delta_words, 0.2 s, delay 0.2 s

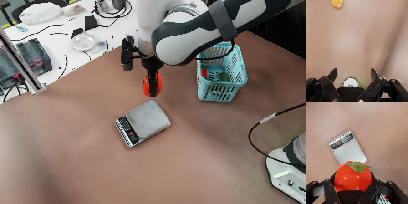R 1 537 469, 0 100 0, -2 0 100, 81. L -639 260 -98, 8 99 -6, 62 0 79, 88. Camera 739, 0 80 60, 100 0 0

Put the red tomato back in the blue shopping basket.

R right 120 up 31 away 79 cw 4 close 39
